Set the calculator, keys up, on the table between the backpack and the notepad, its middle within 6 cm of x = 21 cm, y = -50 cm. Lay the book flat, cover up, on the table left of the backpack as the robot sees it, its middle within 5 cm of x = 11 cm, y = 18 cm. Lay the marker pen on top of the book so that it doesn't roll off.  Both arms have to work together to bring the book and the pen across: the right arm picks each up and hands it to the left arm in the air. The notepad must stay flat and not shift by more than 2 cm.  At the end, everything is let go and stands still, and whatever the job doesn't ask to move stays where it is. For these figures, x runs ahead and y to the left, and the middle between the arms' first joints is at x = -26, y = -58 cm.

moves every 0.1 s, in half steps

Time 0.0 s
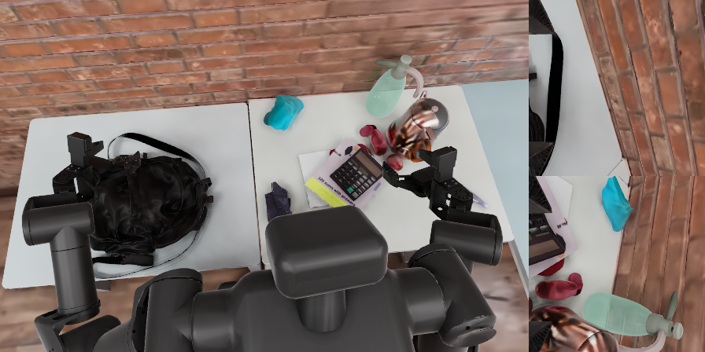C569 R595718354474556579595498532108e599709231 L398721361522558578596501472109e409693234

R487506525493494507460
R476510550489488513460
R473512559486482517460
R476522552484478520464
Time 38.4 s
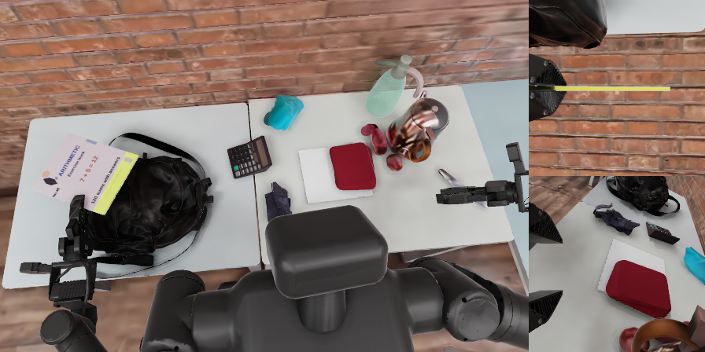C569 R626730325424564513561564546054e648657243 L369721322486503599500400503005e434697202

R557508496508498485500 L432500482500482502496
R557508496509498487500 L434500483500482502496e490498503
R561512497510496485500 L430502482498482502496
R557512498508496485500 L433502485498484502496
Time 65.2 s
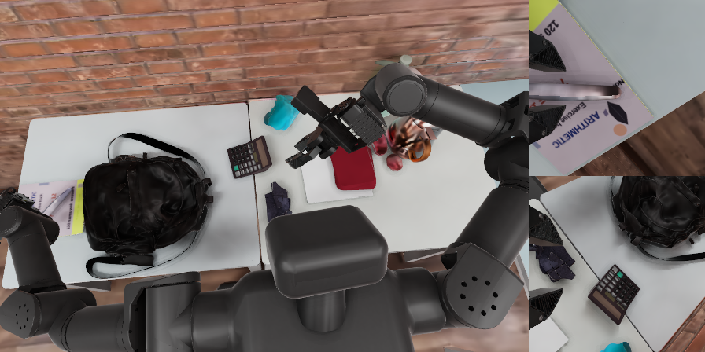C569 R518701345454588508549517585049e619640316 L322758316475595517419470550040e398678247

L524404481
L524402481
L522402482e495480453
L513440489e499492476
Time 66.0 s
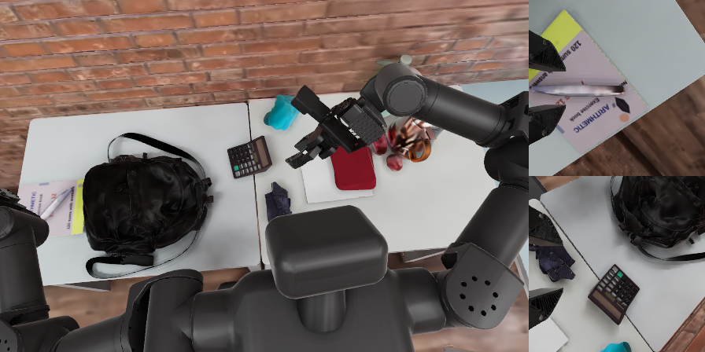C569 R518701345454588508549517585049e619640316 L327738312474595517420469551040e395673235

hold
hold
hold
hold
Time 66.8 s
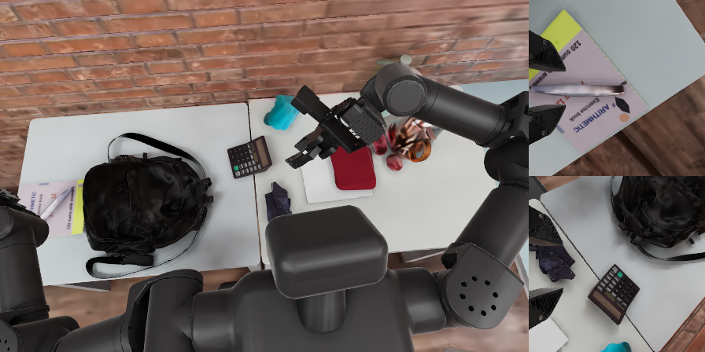C569 R518701345454588508549517585049e619640316 L327739312474595517420469551040e395673235

hold
hold
hold
hold
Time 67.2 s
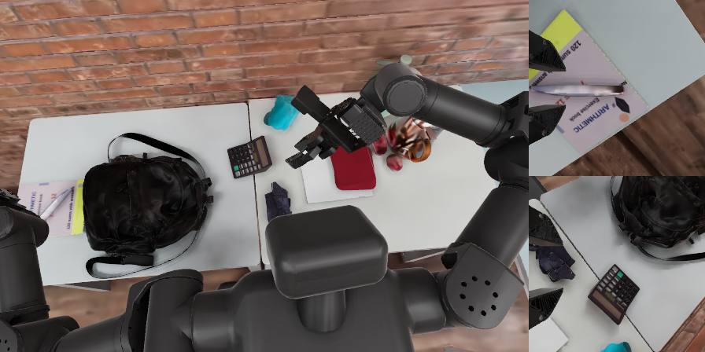C569 R518701345454588508549517585049e619640316 L327739312474595517420469551040e395673235

done
